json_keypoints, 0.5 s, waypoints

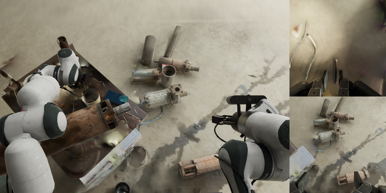R 348 -364 390, 47 1 -88, -2 -100 -2, 89. L 726 370 20, 4 7 -100, 78 -63 -1, 26. Camera 71 -13 1158, 44 -3 -90, -3 -100 1
{"right": {"points": [291.7, -365.4, 496.6, 348.7, -309.5, 391.8, 346.8, -418.1, 389.1]}, "left": {"points": [721.1, 362.0, 140.0, 744.2, 355.7, 20.1, 708.1, 384.7, 20.6]}}

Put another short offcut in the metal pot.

{"left": {"points": [728.5, 363.8, 130.0, 752.0, 357.5, 10.2, 716.4, 386.3, 10.5]}}
